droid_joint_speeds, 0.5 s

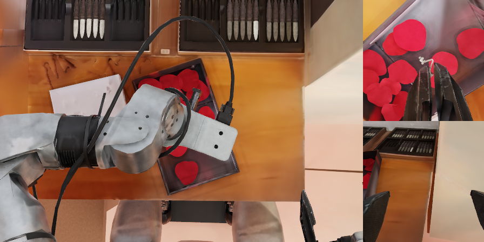R joints 64 -20 0 -30 21 -24 17, 119 -199 121, 94 15 -31, 15 -99 -2, 82. L joints -67 37 -75 -25 -7 66 -61, 204 18 56, -9 -21 -97, -94 33 2, 2. Camera 160 8 709, 10 3 -99, 2 -100 -2

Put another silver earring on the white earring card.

[0.00, 0.00, 0.00, 0.00, 0.00, 0.00, 0.00, 0.00, 0.00, 0.00, 0.00, 0.00, -0.01, 0.00, 0.01, 1.00]
